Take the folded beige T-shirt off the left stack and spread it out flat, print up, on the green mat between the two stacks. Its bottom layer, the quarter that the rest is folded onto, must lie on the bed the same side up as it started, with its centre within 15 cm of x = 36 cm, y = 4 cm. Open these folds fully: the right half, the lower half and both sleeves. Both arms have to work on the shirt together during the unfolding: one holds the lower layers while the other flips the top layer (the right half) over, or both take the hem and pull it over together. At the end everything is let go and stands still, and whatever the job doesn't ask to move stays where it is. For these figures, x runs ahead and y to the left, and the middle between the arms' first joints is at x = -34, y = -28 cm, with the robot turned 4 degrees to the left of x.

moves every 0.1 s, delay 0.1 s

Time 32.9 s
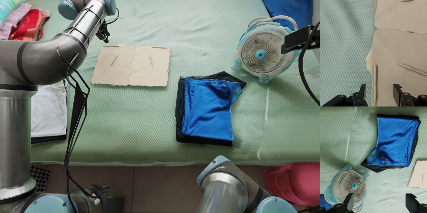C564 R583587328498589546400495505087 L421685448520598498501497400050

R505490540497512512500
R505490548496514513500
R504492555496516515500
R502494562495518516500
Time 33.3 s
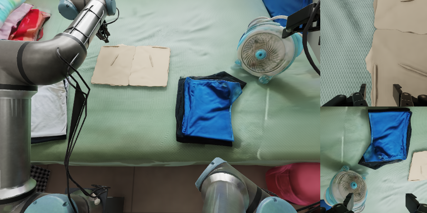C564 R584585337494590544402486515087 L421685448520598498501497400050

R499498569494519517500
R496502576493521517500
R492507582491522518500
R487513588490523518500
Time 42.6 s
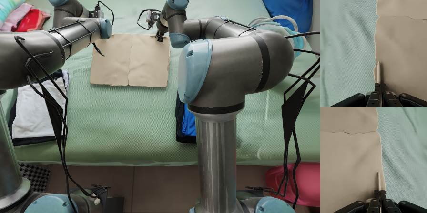C564 R492672438473587541515462591005 L421673443523590537500538408005

R497472490511500499496 L499475489511500499495
R497472489511499499496 L499475489511500499495
R497473489511499499496 L499475488511500499495
R497473488511499499496 L499475488511500499495
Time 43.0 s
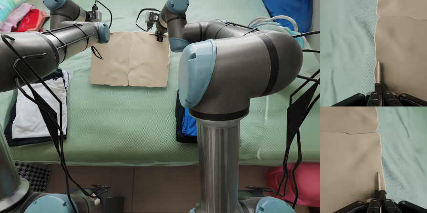C564 R492667436473583548514454588004 L421668441523586545501546411005

R497473488511499499496 L499476488511500499495
R497473487511500499496 L499476488511500499495
R497474486511500499496 L499476487511500499495
R497474486511500499496 L499477486510500499495
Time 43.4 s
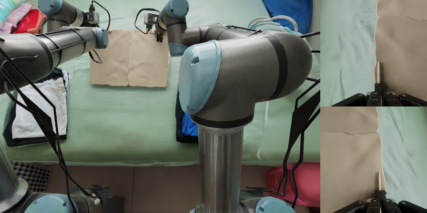C564 R492662433474579555513446583004 L420663438524582552501554416005

R497474485511500500496 L499477486510500499495
R497474485511499500496 L499477485510500499495
R497474485511499500496 L499477485511500499495
R497479489509499500496 L499482489508500499495
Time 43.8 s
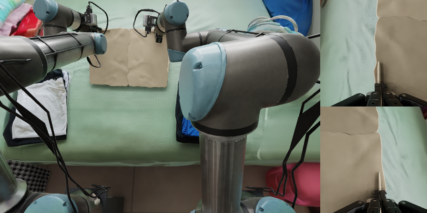C564 R491657429474574562513440579004 L420658434525577559501560420005

R497484492506500500496 L499487492506500499495
R498488496504500500496 L499492496503500500495
R498491498 L500494498
R499493499 L500496499
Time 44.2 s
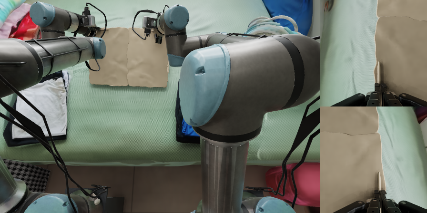C564 R491654427474571565513435575004 L420655432525574563502564424005

R499494500 L500496500
R499495500 L500497500
R499496500
R499497501
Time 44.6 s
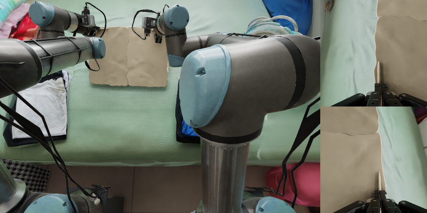C564 R491653427474570566513435575004 L420654432525573563502565424005

hold
hold
R499496496503500499496 L500497496503500499495
R499492492505500499496 L500493492505500499495
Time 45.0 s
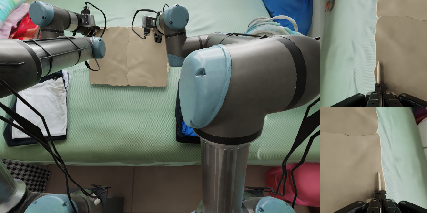C564 R490652427474570566513434574004 L420654432525573563502565424005

R499488488507500499496 L499489488508500499495
R499486484509499499496 L499486485509500499495
R499485483509499499496 L499484484510500499495
R498485482510499499496 L498483483510500499495
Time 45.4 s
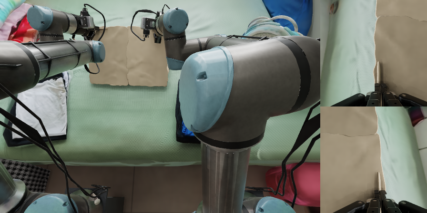C564 R490649424474567570512430571004 L420652429525570567502569428005

R498485481510499499496 L498483482510500499495
R498486481510500499496 L498484482510500499495
R498486480510500499496 L498484481510501499495
R498486480510500499496 L498485481510501499495
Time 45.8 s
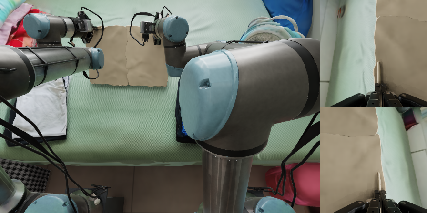C564 R489645420474561575511425565004 L420648425526564573502575434005

R498486480510500499496 L498485480511501499495
R498486480510500499496 L498485480511500499495
R498487479510499499496 L498485480511500499495
R499488478510499499496 L497486479510500499495
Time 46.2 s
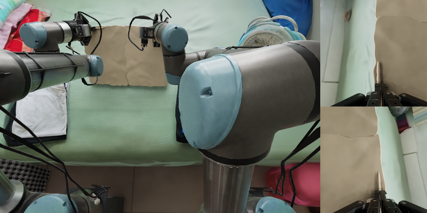C564 R489642415475554580511419558004 L419644421527557578502580440005

R499489478510499499496 L497487479510500499495
R498489478510500498496 L497487479510500499495
R498489478510500498496 L497487478510500499495
R498489478510500498496 L497487478511500499495
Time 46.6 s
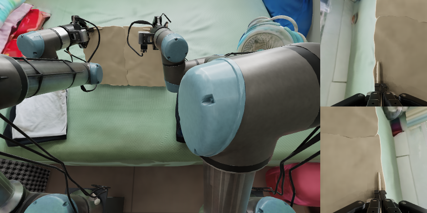C564 R488638410475547584510415551004 L419641416527550582503585447005

R498490477510500499496 L497488478511500499495
R499491477510500499496 L497489478511500499495
R499492477510499499496 L497490478511500499495
R498492477510499499496 L497490477510500499495
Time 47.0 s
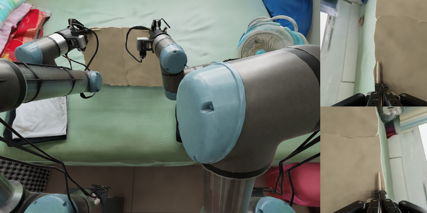C564 R488636405475540588509410544004 L418638411527542586504589455005

R498492476511499499496 L497490477510500499495
R498492476510500499496 L497491477510500499495
R498493476510500499496 L497492477510500499495
R498495476510500499496 L497493477510500499495
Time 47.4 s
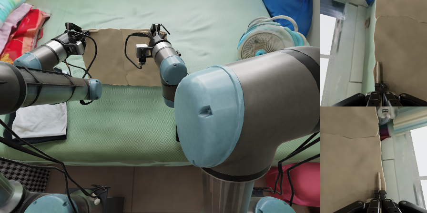C564 R487633400475532591508407535004 L418636405528535590504593463005

R498497476510500499496 L497494476510500499495
R498497476510500498496 L497495476510500499495
R498498476510500498496 L497495476510500499495
R499498476510500498496 L497495476510500499495
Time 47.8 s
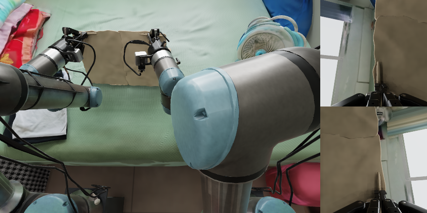C564 R487631394475524594508404527004 L418634400528527592505596471005

R499499476510500499496 L497496476510500499495
R499499475510499499496 L497497476511500499495
R499500475510499499496 L497497475511500499495
R498500475510499499496 L497498475511500499495
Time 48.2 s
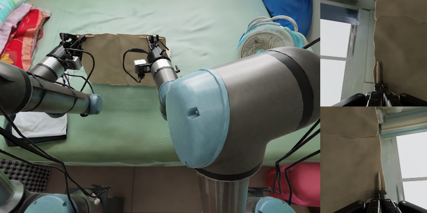C564 R486630388475516595507402518004 L417632394528518594505598479005

R498500475510500499496 L497498475510500499495
R498501475509500499496 L497498475510500499495
R498502475509500498496 L497499475510500499495
R499502475509500498496 L497500475510500499495
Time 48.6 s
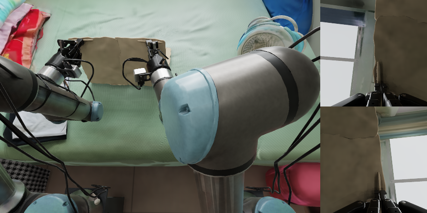C564 R485629382474508596506401510004 L417631388528510595506599488005

R499503475510500498496 L497500475510500499495
R499503475510500499496 L497501475510500498495
R499504475510500499496 L497501475510500498495
R499504476509500499496 L498501476510500499495
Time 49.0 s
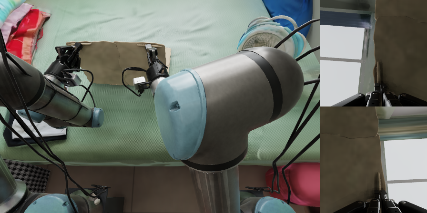C564 R485629376474500597505400502004 L416631382528501596507600497005

R499504479508500499496 L498501480508500499495
R499504483506500499496 L498502483507500499495
R499504487505500499496 L498502487505500499495
R499504490504500499496 L499502490504500500495
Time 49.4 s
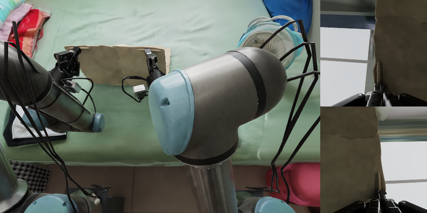C564 R485629371474493596505400494004 L416631377528494596508600504005

R500504492 L499502493
R500504494 L499502495
R500504496501500499540 L499501496501500500540
R500504498500500499540 L499501498501500500540
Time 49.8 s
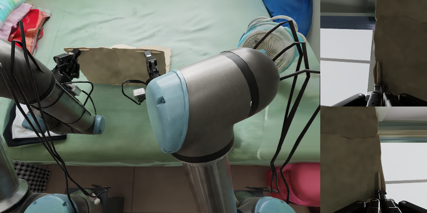C564 R485629369474490596505400491004 L416631375529491595508599507005

R500504499500500499540 L499501498501500500540
R500504499500500499540 L499501499500500500540
R500503500499500500536 L499501499500500500531
R500503500499500500521 L499501500500500500517
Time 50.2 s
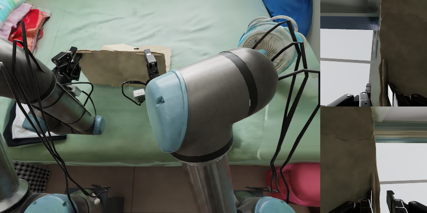C564 R484629369474490596504401491036 L415631375529491595508599507039

R500502500499500500507 L500501500500500500505
R500502500499500500506 L500501500500500500505
hold
hold
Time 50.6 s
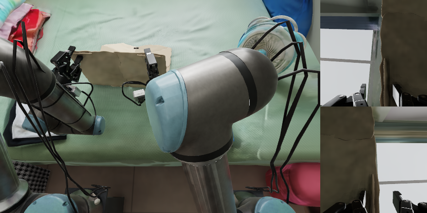C564 R484630369474491596504400491050 L415632375529491595508599507049

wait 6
R500499497 L500500497499500500500
R500499495498500500500 L500500495497500500500
R499500489494500501500 L499501489493500500500
R499502484490500501500 L498502484489500501500
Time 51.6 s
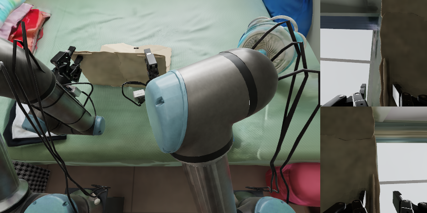C564 R484630368474491596504400492050 L415632375528492595508599506049

R498503480486500501500 L498503480486500501500
R498505477483501501500 L498504478483500501500
R498506476481501502500 L498505476481500502500
R499507475479501502500 L497506476480500502500
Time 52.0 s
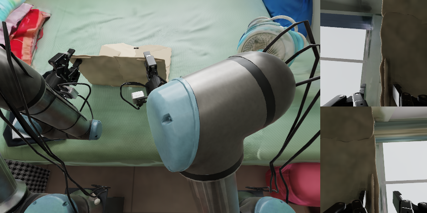C564 R484630364474501597505400502050 L415632371529502596507600496049

R499508475478501502500 L497507475479500502500
R499508475478501502500 L497508475478500502500
R499509475478501502500 L497508475478501502500
R499510475478501502500 L498509475478501501500
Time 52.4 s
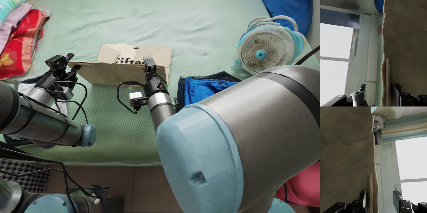C564 R484632358475518595507402520050 L415634365528519594506598479049

R499511475478501502500 L498510475478502501500
R499512476478501502500 L498511475479502501500
R499513476478501502500 L498512475479503500500
R498514476478501502500 L498513475479503500500
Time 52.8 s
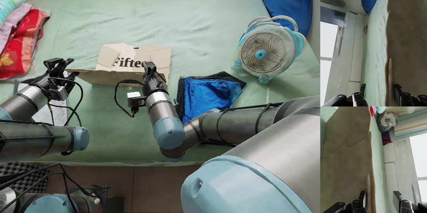C564 R483634353475534591509408537050 L414636360529536589504592461049

R498515477478501502500 L498514476479503500500
R498516477479500502500 L498515477480503499500
R499517478480500501500 L498515478481503499500
R499517478481500501500 L498515479482504499500
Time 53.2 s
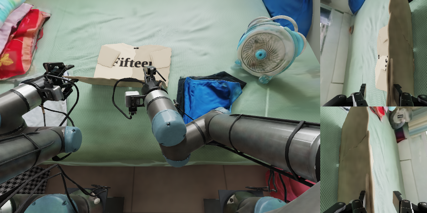C564 R483637347475549583510416553050 L414639354532551580503584446049

R500517479482501501500 L498515479483504499500
R500518479483501501500 L498515480483504498500
R499518480484501502500 L498516480484503498500
R499518481485501502500 L498516480485503498500
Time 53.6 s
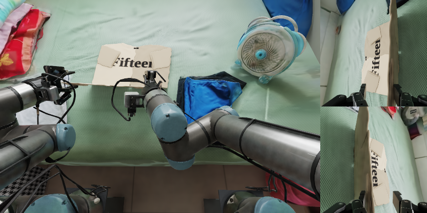C564 R483641342475561575511425565050 L413643349534562571502575434049

R499518481487500501500 L498516481487503497500
R499518482490500501500 L498516481490503497500
R499518482492500501500 L498516482492503497500
R500519482494500501500 L499517482494503497500
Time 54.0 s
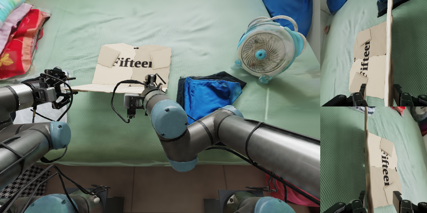C564 R482645338474569568512433573050 L413647345538568563502567426049

R499519482494500501500 L499517482494503497500
R499519481495500500500 L499518481495503496500
R499519481495500500500 L499518481495503496500
R499520482495500500500 L498519482495503496500
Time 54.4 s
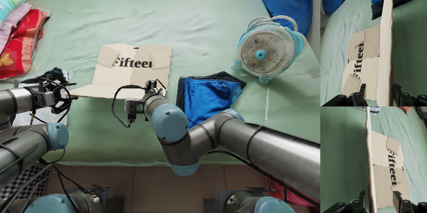C564 R482650333474572565513436576050 L413651341541570558501563423049

R499521483495500500500 L498519483495503497500
R499522484495500500500 L498520484496503497500
R499522484496500500500 L499520484496503497500
R499522484496500500500 L499520484496502497500
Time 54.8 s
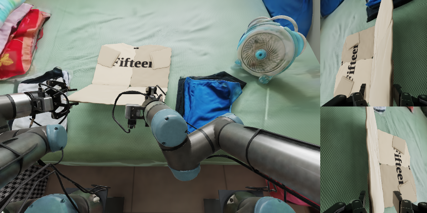C564 R482654329474574562513439578050 L412655337544571555501561420049

R499522484496500500500 L499520484496502497500
R500522485496500500500 L499520484497502497500
R500522486496500501500 L499520485497502497500
R500523486496500501500 L499521486497502498500
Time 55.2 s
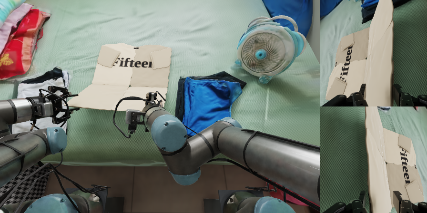C564 R482659326474576560513442580050 L412660333547572552501558419049

R500523487496500501500 L499521487497501498500
R499524487496500500500 L499521487497501499500
R499524487497500500500 L499522487496501499500
R499524487497500500500 L499522488496501499500
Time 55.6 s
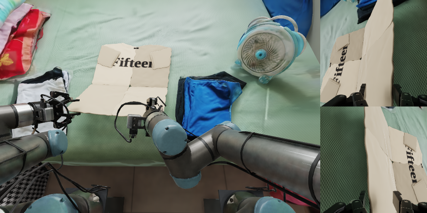C564 R482664323473577557513444582050 L412665330549572549501556417049

R500524487497500500500 L499522488496501499500
R500524488497501500500 L499522488497500499500
R500524489 L498522489
R500524490 L498522489
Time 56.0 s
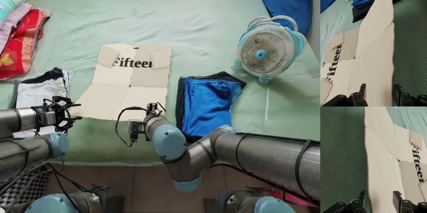C564 R482670320473579556513446583050 L412670327549573547501553415049

R500525490498500500500 L499522490498500500500
R500525490 L499523490
R501525490498500500500 L499523490
R500525490 L499523490498500500500
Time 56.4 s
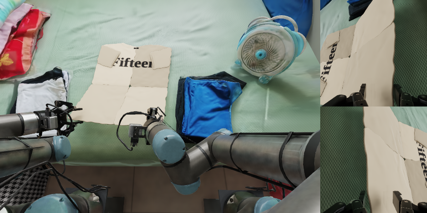C564 R482675318474579555514447584050 L411676325550574546501552415049

R500525491 L499523491
R500525492 L499523492
R501525493 L499523492
R501525494 L499523493
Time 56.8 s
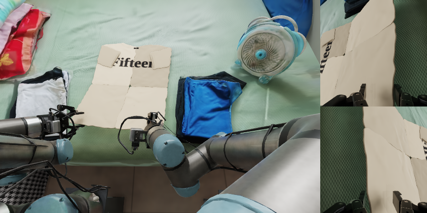C564 R482681316473580554514448584050 L411681323550575545501551414049

R501526494 L499524493
R501526494 L499524493
R501526494 L499524493
R501526495 L499523494
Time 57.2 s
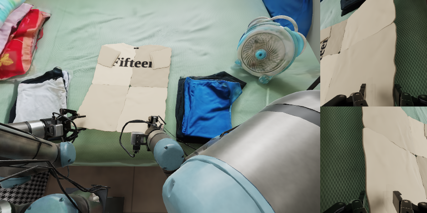C564 R482686314473580554514448584050 L411687321550575544501551414049

R501526495 L499523495
R501526496 L499523496
R501526497 L500524497
R501524497 L500521497
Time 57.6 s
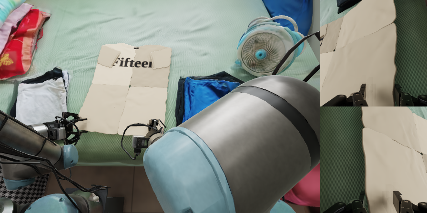C564 R482692313473580554514448584050 L411692320550575544501551414049

R501517493 L499515492
R500511488 L499509487
R499504484 L498503484
R499499482 L499498481
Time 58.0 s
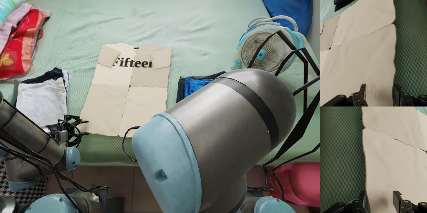C564 R482697312473580554514448584050 L411696319550575544501551414049

R499493482 L499492482
R499488484 L499487484
R499483488 L499481488
R500480491 L499479491
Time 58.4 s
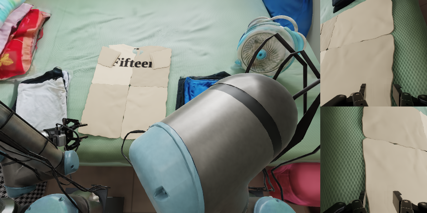C564 R482695308474580554514448584050 L410695315550575544501551414049

R500479494 L499477493
R500478496 L500477495
R500477497 L500476497
R500476498 L500476498
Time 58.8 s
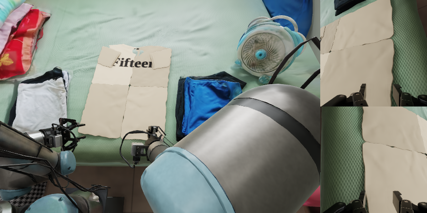C564 R482690306474580554514448584050 L410690313550575544501551414049

R500476499 L500475498
R501476499 L500475499
R501476499 L500474499
R500476500 L500474500
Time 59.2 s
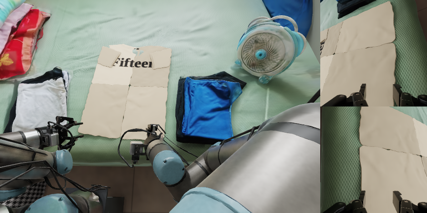C564 R482684306474580554514448584050 L410684313550575544501551414049

R500475500 L500474499
R500481500 L500481499
R500487500 L500487499
R500493500 L500492500
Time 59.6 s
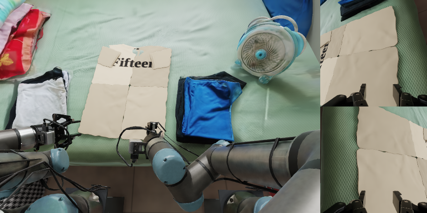C564 R482679306474580554514448584050 L410679313550575544501551414049

R500497500 L500496500
L500498500
hold
hold
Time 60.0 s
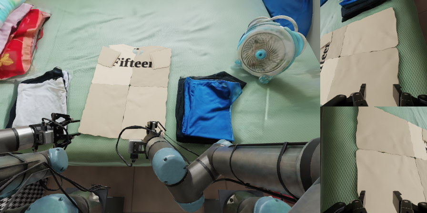C564 R482678306474580554514448584050 L410677313550575544501551414049

hold
R499501502
R497501506499498498500
R495503513499496496500
R491505522499493493500
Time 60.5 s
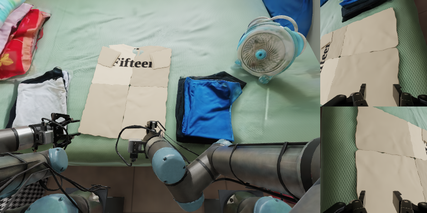C564 R481677306474580554513448584050 L410677313550575544501551414049

R488507532499491491500
R485509542499488488500
R482510551499485486500
R480511560499482483500
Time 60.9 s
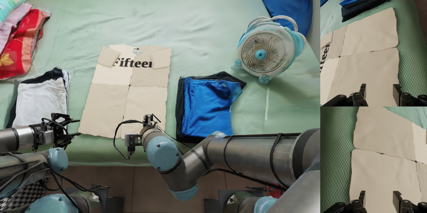C564 R479679313476582551504448585050 L410677313550575545501551414049

R479512568499479481500
R480513575498477480500
R481513581497474479500
R482513586496472478500
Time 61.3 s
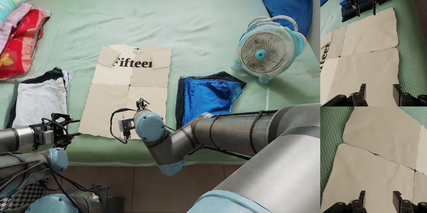C564 R474681329480586547482450585050 L410677313550575544501551414049

R484513589495470478500
R487512592494468478500
R491511593493467478500
R495510594492466478500
